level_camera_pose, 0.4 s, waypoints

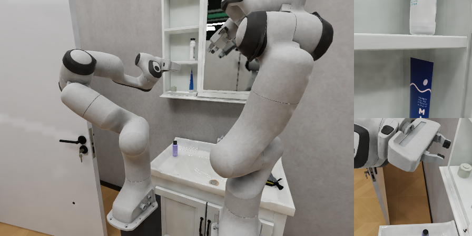R 188 -119 964, -63 71 31, 45 0 89, 66. L -8 -21 1146, 76 19 63, 64 -1 -77, 60. Camera 567, 0 26 96, 100 0 0
R547470491437571531545500589066 L498495537576519563564499423060

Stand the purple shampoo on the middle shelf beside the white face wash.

L490538529573531561565500424062
